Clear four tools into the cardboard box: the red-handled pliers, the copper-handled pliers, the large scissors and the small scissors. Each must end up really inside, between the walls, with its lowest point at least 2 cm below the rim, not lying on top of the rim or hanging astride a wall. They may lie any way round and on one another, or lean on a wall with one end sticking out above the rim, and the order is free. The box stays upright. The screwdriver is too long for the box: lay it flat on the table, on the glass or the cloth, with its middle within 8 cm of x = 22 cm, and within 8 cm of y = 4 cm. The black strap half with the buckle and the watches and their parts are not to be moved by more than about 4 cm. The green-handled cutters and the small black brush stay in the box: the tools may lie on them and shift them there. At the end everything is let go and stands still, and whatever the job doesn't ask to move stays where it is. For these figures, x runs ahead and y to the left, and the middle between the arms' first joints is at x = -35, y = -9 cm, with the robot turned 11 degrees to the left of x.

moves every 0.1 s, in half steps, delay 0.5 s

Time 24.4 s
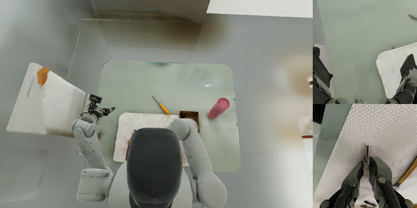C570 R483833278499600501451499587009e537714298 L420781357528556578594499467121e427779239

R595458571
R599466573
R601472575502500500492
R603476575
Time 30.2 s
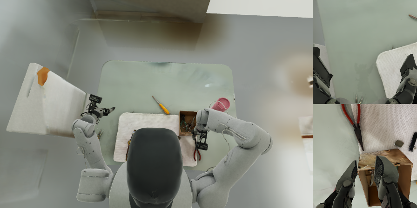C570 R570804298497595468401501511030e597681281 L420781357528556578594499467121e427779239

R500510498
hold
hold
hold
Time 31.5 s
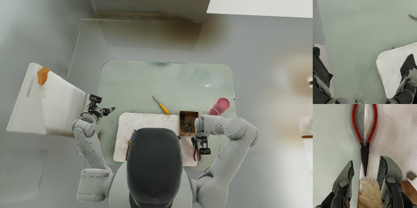C570 R573825292499593463400499498043e594695289 L420781357528556578594499467121e427779239

R500508498
hold
hold
hold
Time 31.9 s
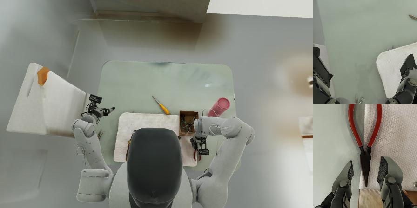C570 R573832292499593462400499499043e593701291 L420781357528556578594499467121e427779239

hold
R498500500500500500460
R500500500500500500460
R500502500500500500469
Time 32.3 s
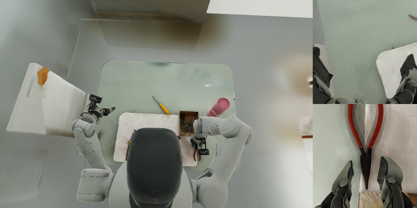C570 R574833292499593462400499499043e593702292 L420781357528556578594499467121e427779239

R500502500500500500483
R500500500500500500483
R500500500500500500483
R500478500
R500454500
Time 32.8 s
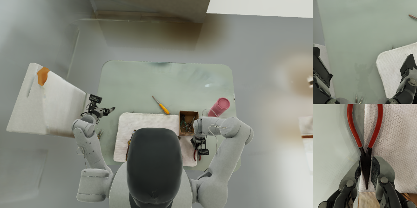C570 R573833292499593462400499499018e593702292 L420781357528556578594499467121e427779239

R500414504502498500490
R499390510
R489388531502492502490
R481396550504488504490
R465430580509480507490
R455460601511472511490
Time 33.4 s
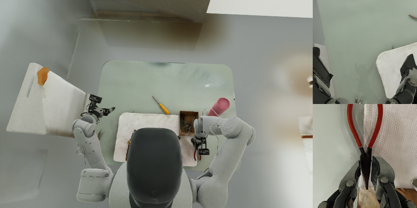C570 R573827292499593462400498498018e593697290 L420781357528556578594499467121e427779239

R454474613511466513490
R454476611511464515490
R458472608516460517490
R460468604516456517490
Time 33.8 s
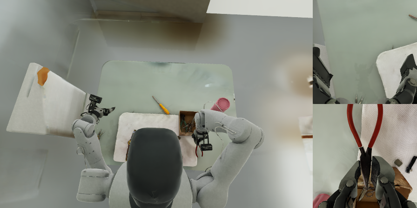C570 R570807298499593463400496492018e592683286 L420781357528556578594499467121e427779239

R468468589516458517490
R475470577516462517490
R486486547511474511490
R493498531509486505490
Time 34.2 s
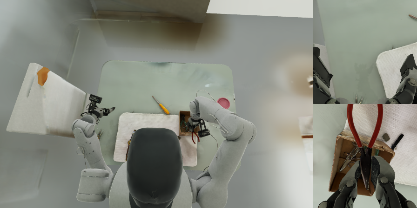C570 R560801322497596472408486463018e585684290 L420781357528556578594499467121e427779239

R497504510502494502490
R498500504
hold
hold
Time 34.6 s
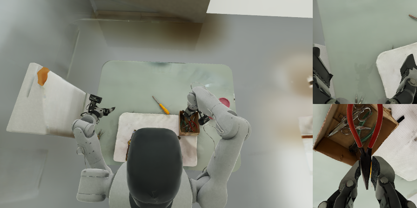C570 R555796337492598480423482439018e582686292 L420781357528556578594499467121e427779239

hold
R506520495500502500490
R511540493500506500490
R517562486500506500490
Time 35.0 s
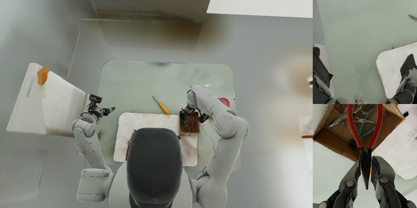C570 R555796338492598481425482437018e582687292 L420781357528556578594499467121e427779239

R517572484
R512572483
R511570485
R507558491
R506546495
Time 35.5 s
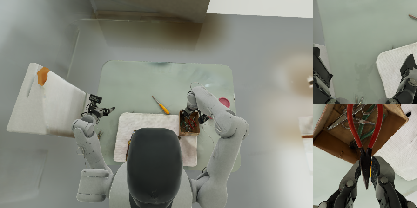C570 R556801338491598482424481438018e582689293 L420781357528556578594499467121e427779239

R504532498
R504524498
R504514500
R502506500
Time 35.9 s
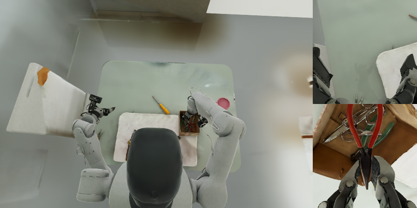C570 R557814336490598482423481439018e582696295 L420781357528556578594499467121e427779239

hold
hold
R502500500500500498521
R502498500500500498521
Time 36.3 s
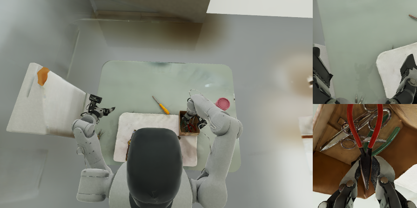C570 R558820335490598482423481439018e581700297 L420781357528556578594499467121e427779239

R502498500500500500518
hold
hold
hold
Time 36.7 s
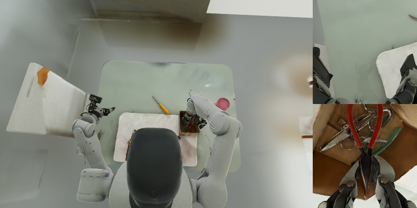C570 R558821335491598482423481439019e581701297 L420781357528556578594499467121e427779239

hold
R500474500 L490512483494504505460
R500446500 L483526465487508507460
R515414487 L464544439477512514461
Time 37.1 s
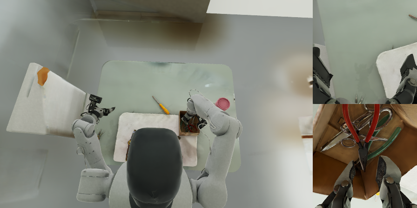C570 R558820335491598482423482439038e581701297 L420781357528556578594499467121e427779239

R529398471 L456556420472518519480e404474445
R561420442 L449564410468518521492e389462434
R579450420 L447570407466520523500
R589470403 L449572406466520521500
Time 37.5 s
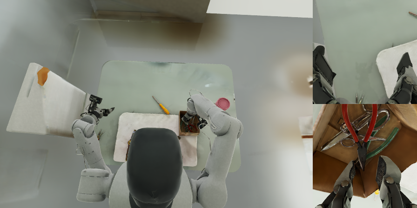C570 R558817335491598481423481439038e582698296 L420783355529559576594499465100e425778238

R585472406 L447568409466520521500e419446451
R585472406 L449566406466520521500e413436454
R583470406 L449570402464520522500
R580472410 L458572414468518519500
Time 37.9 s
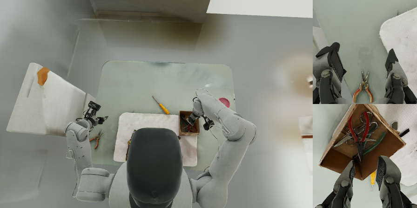C570 R566802327491598482423482438038e590684287 L412794339529575559589503454072e409773229

R574474417 L463570429473514515500e456452478
R556480438 L478560456485508507500e460458486
R538484456 L486552475490504505500
R518492480 L497530488
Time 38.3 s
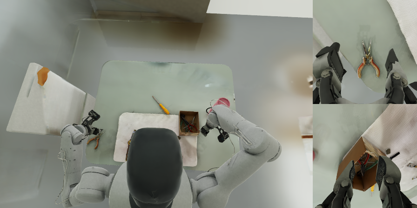C570 R584797307492598481423482438038e603675271 L402807321523590536580503440072e395763221

R505496493 L502510496e492492499
Le492490499
hold
hold
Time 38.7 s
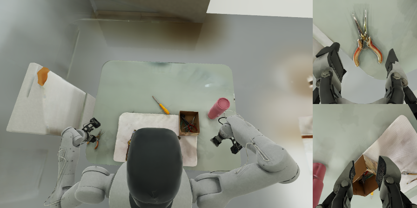C570 R598792292491598481423481439038e611670255 L396820309518596521575500434072e388756217

hold
L500520502
L500542502500502500500
L500554500e489492507
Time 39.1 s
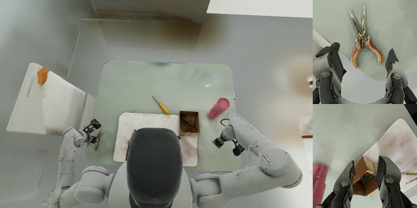C570 R599792290491598482423482439038e611669252 L395822308517597519575500434072e387755217

L500552502e483486510
L494542497
L498530496
L500516500
L500512500e484484505
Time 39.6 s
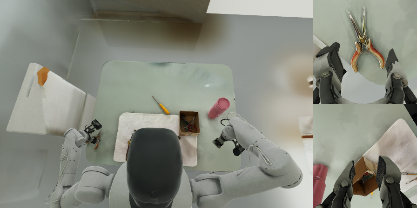C570 R599792290491598482423482439038e611669252 L396827309518596520574500433072e388756218

L500506502e482482506
L496504496
hold
hold
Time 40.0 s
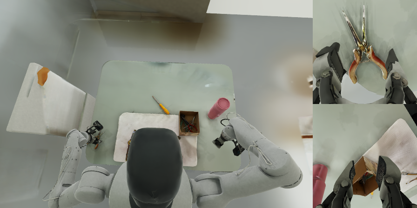C570 R599792290491598482423482439038e611669252 L395835308517597519574500433072e386755219

hold
L498502500500500500460
L500502500500500500460
L500502498500500500460
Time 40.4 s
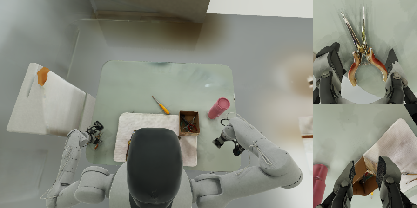C570 R599792290491598482423482439038e611669252 L396836309518597519574500433072e385753220

L502504496500500500460e494492501
L502504496500500500468e494492501
L502504496498502500468
L500504496498502500468
L500504496
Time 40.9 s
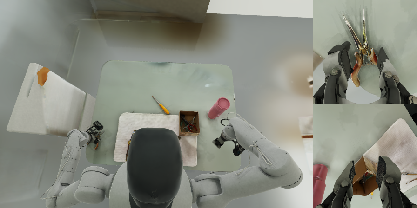C570 R599792290491598482423482439038e611669252 L395836309517596520574500433033e384753220

L500504496
L500504496
L500504496
L500504496
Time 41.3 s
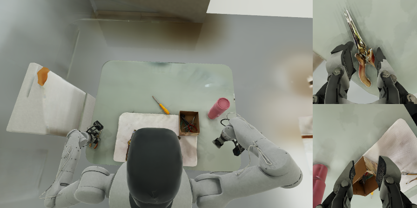C570 R599792290491598482423482439038e611669252 L395836309518596520574500433033e383752220

L500504496
L500504496
L500504496
L502476496
L502448496
L527414509
L554400517502502500490
L597424523502506496490
L617458527501508494490e484494546
L635476527501508492490e490502559
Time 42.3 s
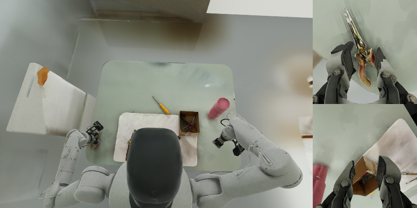C570 R599792290491598482423482439038e611669252 L396831308518597518574499433033e382751220

L631480526501510494490
L635482525501510494490
L635480529503508492490
L640478531503508492490e532534581
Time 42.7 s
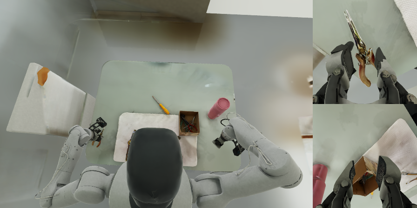C570 R599792290491598482423482439038e611669252 L409818310520596517574497433033e380749222

L637480529501506492490e535528589
L633480528501508494490
L635482529501508492490
L637480529501508492490
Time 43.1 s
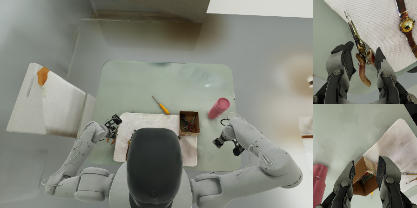C570 R599792290491598482423482439038e611669252 L435816314524596515570494429033e383754235

L635480527501506492490e566514586
L635480527501506492490e565502588
L629482530501508494490
L633482528501508494490
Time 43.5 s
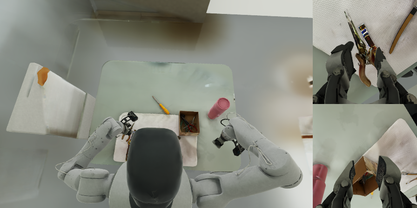C570 R599792290491598482423482439038e611669252 L465813320530594514567489426033e394762252

L633482526501506494490
L635482525499506492490e583478572
L635480525499506492490e583468572
L627480530502506496490
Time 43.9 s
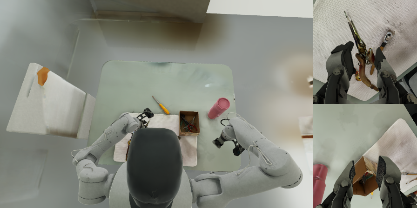C570 R599792290491598482423482439038e611669252 L492810324535593512563485424033e409766267

L633480526501506494490
L633482526501506494490
L631482526501506494490e606450536
L625482524499504494490e603440530
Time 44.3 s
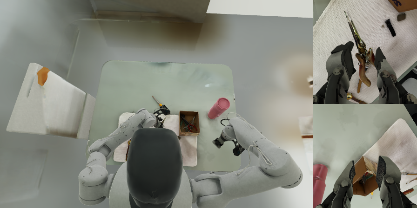C570 R599792290491598482423482439038e611669252 L518808329540591509559482422033e428764279

L617482525499504494490
L590486520
L566488514502502498490
L533492509
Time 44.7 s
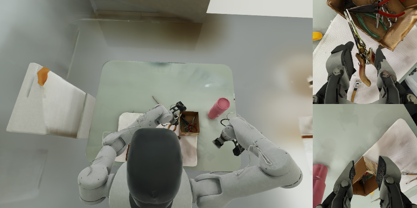C570 R599792290491598482423482439038e611669252 L542805332544589507556479420033e446758286

L513494505
L500496504
L500494504
L502494504
